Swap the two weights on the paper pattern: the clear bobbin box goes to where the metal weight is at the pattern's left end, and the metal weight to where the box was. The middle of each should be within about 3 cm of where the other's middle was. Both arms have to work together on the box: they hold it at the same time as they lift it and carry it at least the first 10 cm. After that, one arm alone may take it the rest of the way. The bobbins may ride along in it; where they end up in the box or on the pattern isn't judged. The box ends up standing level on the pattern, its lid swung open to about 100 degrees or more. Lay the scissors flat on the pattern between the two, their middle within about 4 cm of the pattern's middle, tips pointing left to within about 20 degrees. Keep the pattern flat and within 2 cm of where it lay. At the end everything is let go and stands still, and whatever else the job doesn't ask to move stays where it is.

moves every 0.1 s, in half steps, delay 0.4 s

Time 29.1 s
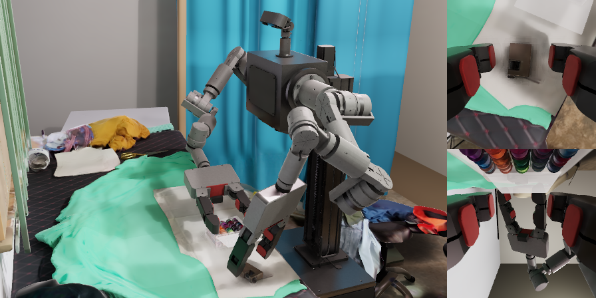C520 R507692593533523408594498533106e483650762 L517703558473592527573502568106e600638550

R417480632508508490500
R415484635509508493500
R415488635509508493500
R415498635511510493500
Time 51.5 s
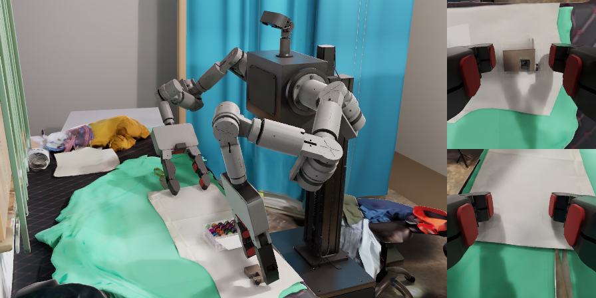C520 R467708695531566431410497457106e466656827 L526704554522596517534509406106e565617545

R507502509
R506502508e499488521
R506502508e498488523
R504500506499502502500
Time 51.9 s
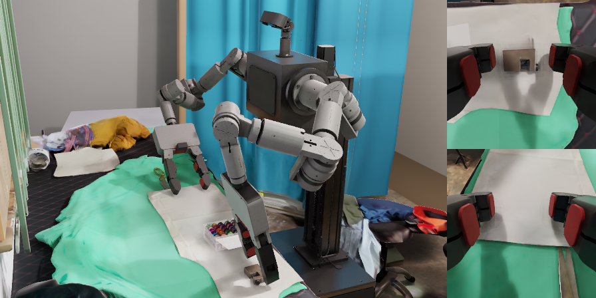C520 R468708697530565430409497458106e468656830 L526704554522596517534509406106e565617545

R506500506
R506502506
R504502506
R504500506
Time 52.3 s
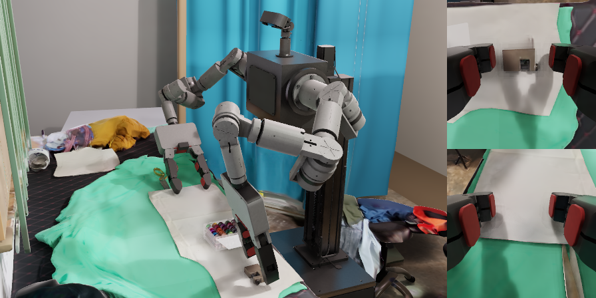C520 R469708698529565430409497459106e468655833 L526704554522596517534509406106e565617545

R504500506e497488514
R504502506499502502500e497486516
R503502503
R501502503
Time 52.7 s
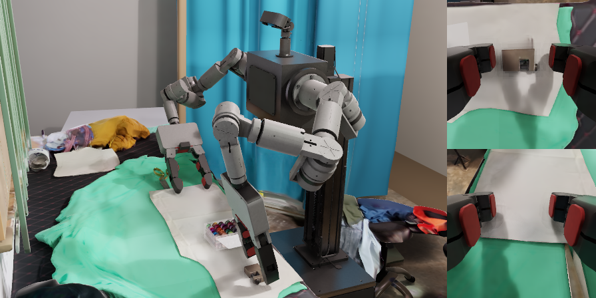C520 R470708699529565430409497460106e468654835 L526704554522596517534509406106e565617545

R503500503
R504502506
R504502506
R505502504e494486511
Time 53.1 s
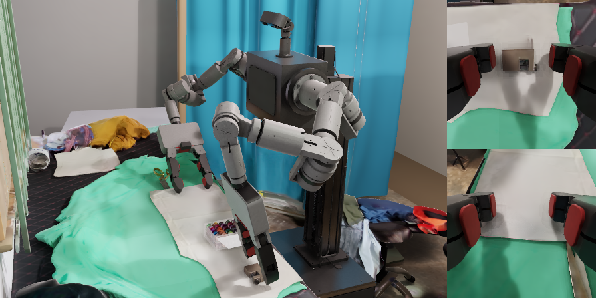C520 R471708700528565429408496461106e469653838 L526704554522596517534509406106e565617545

R505502504e493484513
R504500506
R506502506
R503502503
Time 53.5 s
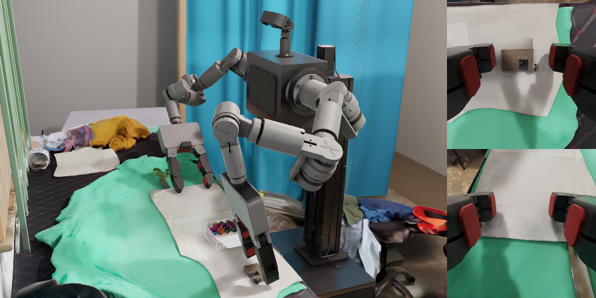C520 R471708700528565429408496461106e469653839 L526704554522596517534509406106e565617545

hold
hold
hold
hold
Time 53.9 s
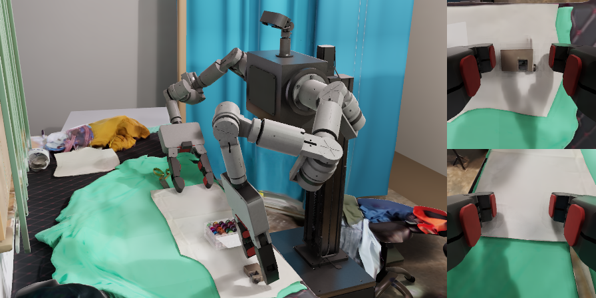C520 R472708701528565429408497461106e468651840 L526704554522596517534509406106e565617545

R500500500500500500500
hold
R502498501
hold
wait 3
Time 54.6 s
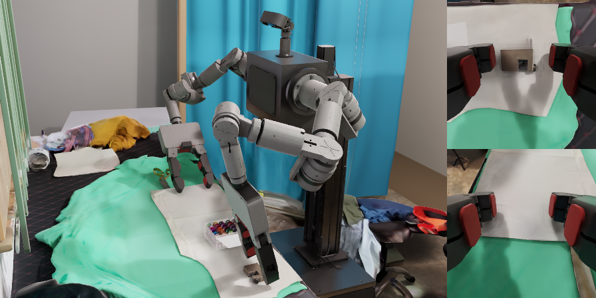C520 R472708701528565429408497461106e468651840 L526704554522596517534509406106e565617545

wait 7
R501502503
R503502503
R504502506
R506502508
R506502508
R506502508e498482518
R506502508499500502500e497480520
R504502508
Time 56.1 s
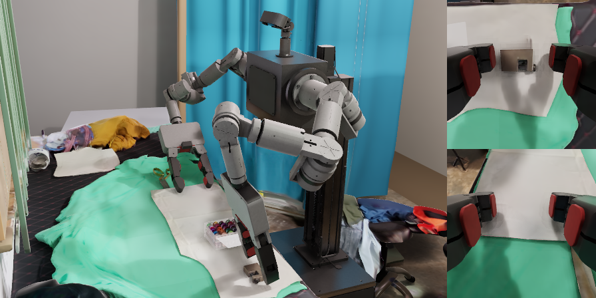C520 R472708702528565429408497462106e468650841 L526704554522596517534509406106e565617545

R504502508
R504502508
R504504506
R504504506501500503500e496484511
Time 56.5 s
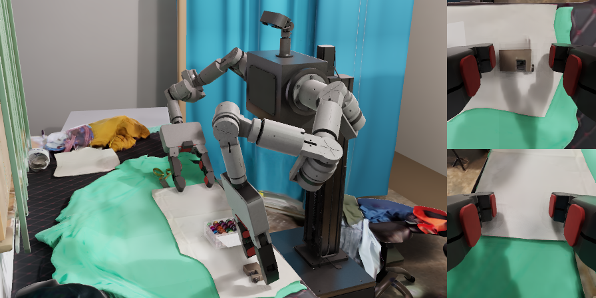C520 R473708703527565429407497462106e468648844 L526704554522596517534509406106e565617545

R504502506e495480515
R502502505
R504502506
R506502506
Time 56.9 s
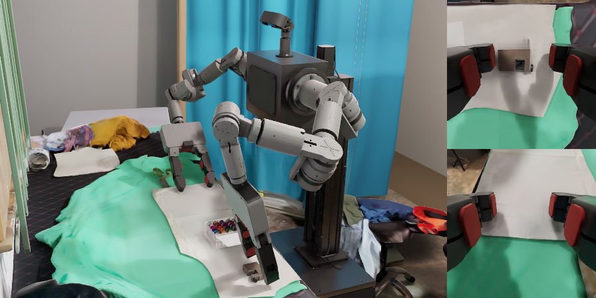C520 R473708704527565429407497463106e468647845 L526704554522596517534509406106e565617545

R506504508
R504504506e497482514
R504502506e497478514
R504502508499500502500
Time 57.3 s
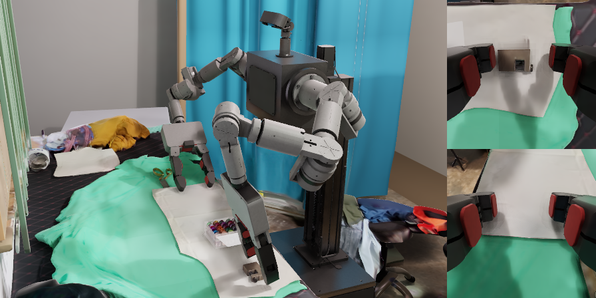C520 R473708704526565429407497463106e468645847 L526704554522596517534509406106e565617545

R506502506
R504502506
R503504503
R503504503
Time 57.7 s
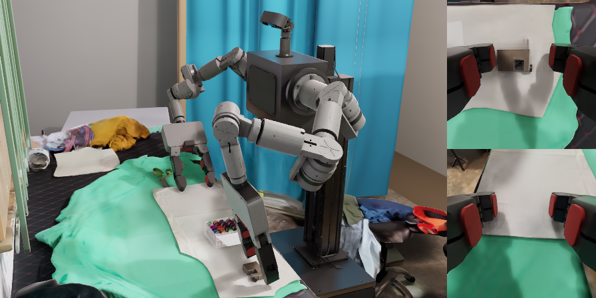C520 R474708705526565428407498464105e467643848 L526704554522596517534509406106e565617545

R501502503
R500500500500500500500
hold
R502498501
R502496501
hold
R502498501
hold
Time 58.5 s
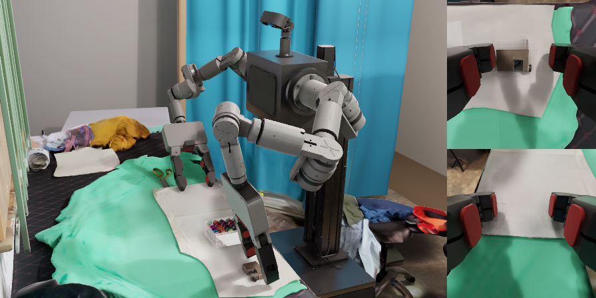C520 R474709705526565428407498465105e468642849 L526704554522596517534509406106e565617545

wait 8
L499502502
L497504501
L497504501
L497504503
L497504503
L497504501
L497504501498502499500
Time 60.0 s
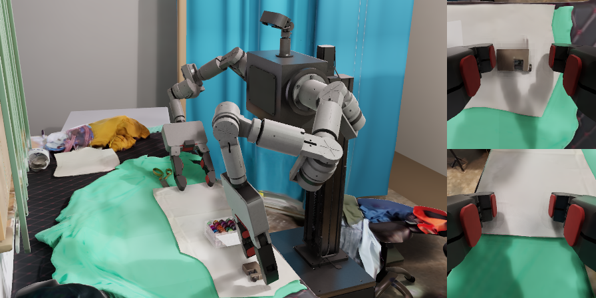C520 R474708705526565429407498465106e467642849 L525704554522596517534509406106e565617545

L497504501
L497504501
L499504502
L497504503
L497504503
